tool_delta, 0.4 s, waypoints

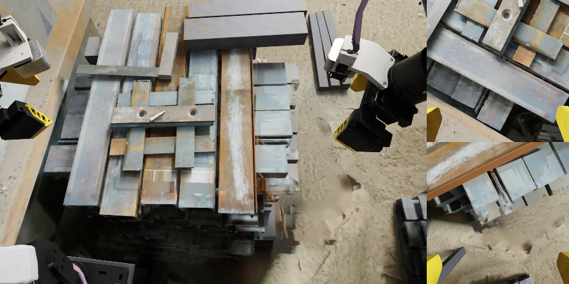R 195 389 228, -37 92 16, 44 2 90, 93. L -319 385 259, 37 91 19, 47 -1 -88, 94. Camera 554, -5 91 41, 100 5 0

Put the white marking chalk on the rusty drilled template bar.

done
